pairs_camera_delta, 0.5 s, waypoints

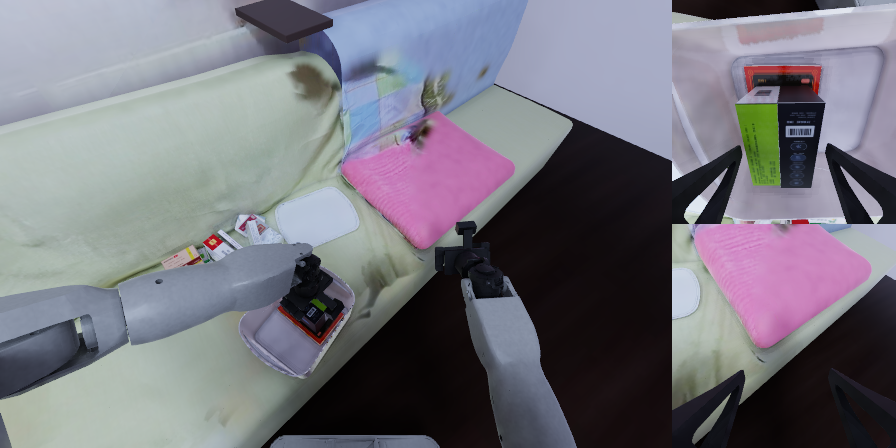R 333 70 842, 6 -29 96, 99 -8 -9, 89. L -73 208 814, 0 60 80, -62 63 -47, 89. Base. Camera 886, 1 -59 -80

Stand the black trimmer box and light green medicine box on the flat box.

R: position x=+0 y=+0 z=+0 rotation rx=+0.1 ry=+0.0 rz=+0.0 | L: position x=+0 y=-45 z=-50 rotation rx=+0.6 ry=+0.0 rz=-0.1 grip=+1 | base forward=+0 left=+0 turn_left=+0.0
